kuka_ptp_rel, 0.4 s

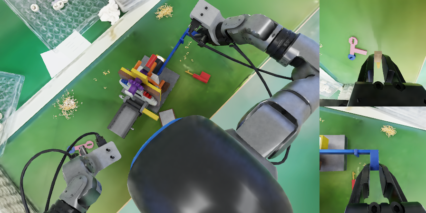R joints 2 -69 -6 -11 64 46 8, 256 -293 113, 57 13 -81, 23 -97 1, 16. L joints -64 73 -84 -39 2 60 -50, 195 172 63, 5 6 -100, -97 22 -4, 14. Camera 91 14 765, 14 -13 -98, -69 -72 0

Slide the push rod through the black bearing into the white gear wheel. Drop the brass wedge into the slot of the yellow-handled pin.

R: GRIP(0.0)
L: PTP_REL {A1 2.02, A2 -1.36, A3 13.35, A4 2.94, A5 -12.53, A6 -4.27, A7 0.45}
L: GRIP(0.0)
